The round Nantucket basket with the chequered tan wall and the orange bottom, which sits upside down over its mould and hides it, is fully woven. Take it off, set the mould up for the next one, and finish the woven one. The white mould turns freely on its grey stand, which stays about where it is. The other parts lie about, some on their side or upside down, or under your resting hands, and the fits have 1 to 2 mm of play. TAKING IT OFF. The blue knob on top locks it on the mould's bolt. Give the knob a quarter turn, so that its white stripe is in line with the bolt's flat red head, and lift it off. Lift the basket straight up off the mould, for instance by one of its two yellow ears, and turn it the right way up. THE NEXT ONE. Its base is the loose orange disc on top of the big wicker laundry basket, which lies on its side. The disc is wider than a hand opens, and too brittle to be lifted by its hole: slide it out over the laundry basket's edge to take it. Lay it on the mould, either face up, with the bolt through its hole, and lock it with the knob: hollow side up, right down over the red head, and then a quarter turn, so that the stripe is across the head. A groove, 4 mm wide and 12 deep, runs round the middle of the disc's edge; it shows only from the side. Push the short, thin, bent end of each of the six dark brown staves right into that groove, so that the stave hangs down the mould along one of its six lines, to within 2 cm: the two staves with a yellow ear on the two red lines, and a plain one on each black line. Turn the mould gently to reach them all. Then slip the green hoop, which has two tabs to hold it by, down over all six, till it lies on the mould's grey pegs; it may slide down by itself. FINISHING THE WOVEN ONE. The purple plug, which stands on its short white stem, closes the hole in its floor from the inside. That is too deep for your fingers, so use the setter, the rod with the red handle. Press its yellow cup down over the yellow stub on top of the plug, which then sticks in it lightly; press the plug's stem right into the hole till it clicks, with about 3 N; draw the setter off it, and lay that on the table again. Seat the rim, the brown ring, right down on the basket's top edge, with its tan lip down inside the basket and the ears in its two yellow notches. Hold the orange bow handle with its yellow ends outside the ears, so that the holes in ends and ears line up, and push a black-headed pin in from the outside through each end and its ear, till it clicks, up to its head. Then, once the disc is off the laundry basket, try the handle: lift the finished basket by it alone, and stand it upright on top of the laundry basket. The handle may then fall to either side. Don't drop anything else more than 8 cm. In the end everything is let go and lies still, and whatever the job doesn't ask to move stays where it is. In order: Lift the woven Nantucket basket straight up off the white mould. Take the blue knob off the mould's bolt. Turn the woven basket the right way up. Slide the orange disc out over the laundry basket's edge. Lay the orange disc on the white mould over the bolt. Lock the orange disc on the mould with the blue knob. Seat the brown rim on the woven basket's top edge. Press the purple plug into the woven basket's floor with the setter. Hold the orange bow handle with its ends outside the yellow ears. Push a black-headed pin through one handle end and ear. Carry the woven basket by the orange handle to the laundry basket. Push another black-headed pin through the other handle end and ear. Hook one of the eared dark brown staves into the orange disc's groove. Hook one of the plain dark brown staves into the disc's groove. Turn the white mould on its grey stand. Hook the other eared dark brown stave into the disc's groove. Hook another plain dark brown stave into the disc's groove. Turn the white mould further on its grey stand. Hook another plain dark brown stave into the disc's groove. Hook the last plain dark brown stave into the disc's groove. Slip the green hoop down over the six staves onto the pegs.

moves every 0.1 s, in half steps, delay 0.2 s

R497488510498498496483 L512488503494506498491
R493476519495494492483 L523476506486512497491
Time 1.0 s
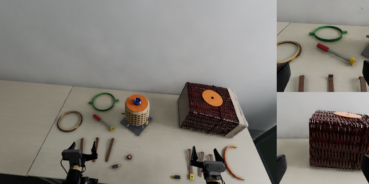C549 R592687320509509599600501491100 L436695327499527596600497502100

R478448552493484485477 L550450524471524494487
R464420581492476479484 L571428538461532493491
R441422613494464474480 L587420559457532495487
R454444582498474480487 L566444545472520500491
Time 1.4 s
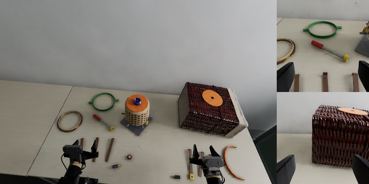C549 R590685324504517598600498496073 L440691329507538592600495495086

R443460591498468480494 L571448555472512502500
R426484604492462481486 L580450570472502506494
R404498624489452483486 L597444589473500508494
R387522619489448489492 L610452594479492508492
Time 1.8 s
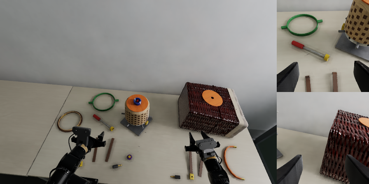C549 R581679340490524597598487513053 L453680337519555581598493482074

R380542610487446493500 L614462595485488509494
R379564592486448497500 L616474593491480509500
R378578578484448499500 L616482593497476510500
R378590558482448501500 L618490591505470508500
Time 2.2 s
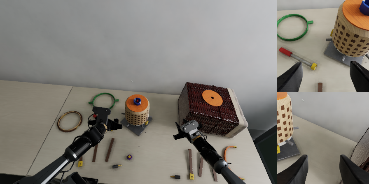C549 R564687359467537587590484541042 L472672353514566574599496485065

R379600544480450504500 L618498591510466505500
R388604525478452506500 L611508587516462503500
R395606512479456508500 L603514584520458500500
R420580502485466507500 L575514564520464498500
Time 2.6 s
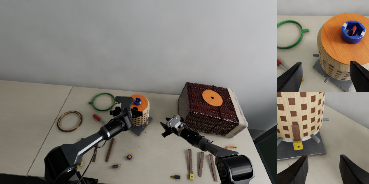C549 R545705368445548569575491566042 L493672369499566575600501500065

R440558499489474507500 L552512544518472499500
R466524501496484506500 L524504522512484499500
R480502504500492504500 L509496509508492499500
R488492503502494504500 L500494504504496500500
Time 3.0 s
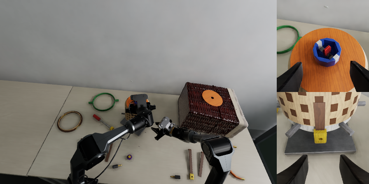C549 R533720368433553552562502578042 L507676379486559580599501517065

R492490505 L500492502
R494490504 L500494502
R494492506 L500496500
R496492504 L500498500
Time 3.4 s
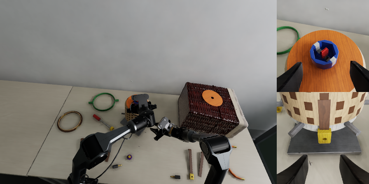C549 R532721368431553550560503580042 L508676380485557580598500519065

R498496502
hold
hold
hold
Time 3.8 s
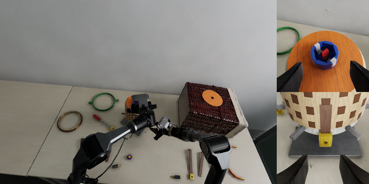C549 R531720368430551550559502581042 L507676380484557581598500520065

R496502504 L498502506
R491506509 L497506510
R481512518500500500493 L494512523500500500494
R476514522500498500493 L492516531500500500494
R479512518 L492514529
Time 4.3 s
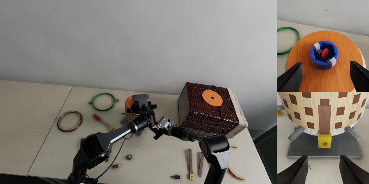C549 R530720369430551550559502581040 L508676380484557581598500520063

R483510517 L494510527
R485512515 L496508524
R485510515 L498506524
R487510515 L498506522
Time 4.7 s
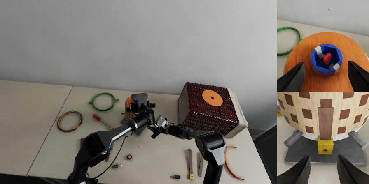C549 R527722372429551548557502582035 L506679384482557580598501521059

R491510513502502498500 L498506520
R491510513 L498506520
R491510513 L498506520
R493508511 L497504516
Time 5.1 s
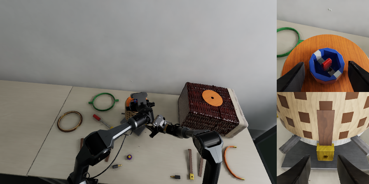C549 R524724374428550548557503582035 L505680386482557580598501521059

R499506508 L499502512
R502504504 L501500508
R502504504 L500500506
R502504504 L500500506
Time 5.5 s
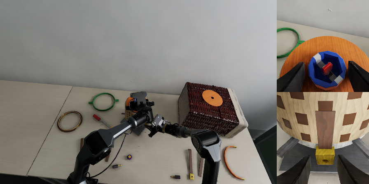C549 R523724375428550548557503582035 L505681388482557580598500521059

R502504504 L500500506
R502502502 L500500506
L498500502
hold
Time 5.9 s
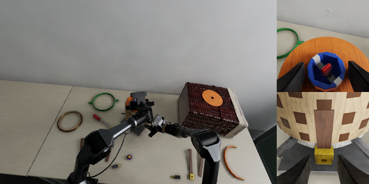C549 R523725375429551549558502582035 L505681389483557580598500521059

hold
hold
R500500500500500500466 L500500500500500500460
R500500500500500500466 L500500500500500500460
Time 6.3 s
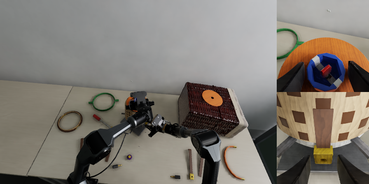C549 R523725375429551549558502581035 L505681389483557581598500520059

R500500500500500500480 L500500500500500500460
R500500500500500500479 L500500500500500500460
R500500500500500500480 L500500500500500500460
hold
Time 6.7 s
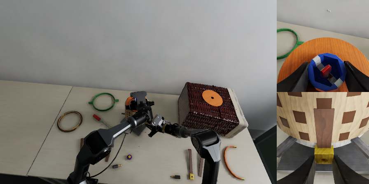C549 R523725375429551549558502581022 L505681389483557581598500520047

L500500500500508500490
L500500502500514500490
L502500502500532500490
L504500504500546500490
L508500501500558500490
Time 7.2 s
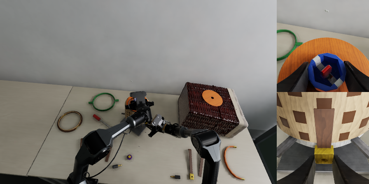C549 R523725375429551549558502581022 L505681389487557581599500515047

L510500499500562500490
L512500495500560500490
L511498493500558498490
L509498493500550498490
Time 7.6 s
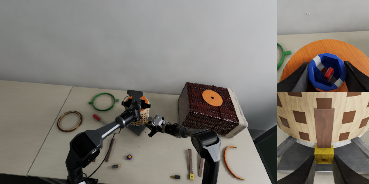C549 R523725375429551549558502581022 L505681390512557581599501484047

L508496495500542498490
L508496495500534498490
L506498496500530498490
L504498496500526496490
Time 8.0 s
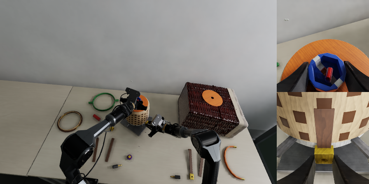C549 R523725375429551549558502581022 L505681390534558574590501457047

L504498496500524496490
L504498496500524498490
L502498496500524498490
L504500494498528498490
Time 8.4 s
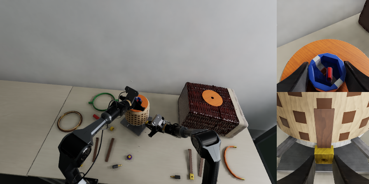C549 R523725375429551549558502582022 L505681390546558568583501444047

L504502494496534498490
L506502496496544498490
L508500497498550498490
L508498495500558498490
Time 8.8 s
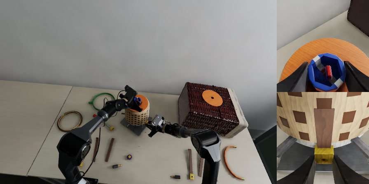C549 R523725375429551549558502582022 L505681390556558559572501430047

L508496495500562496490
L507496493500564496490
L505496492500562496490
L503496492500548496490
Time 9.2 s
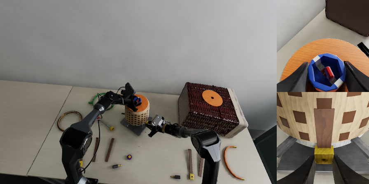C549 R523725375429551549558502582022 L506681390572558538546501411047

L501496492498534496490
L500496496498518496490
L500496498498508496490
hold
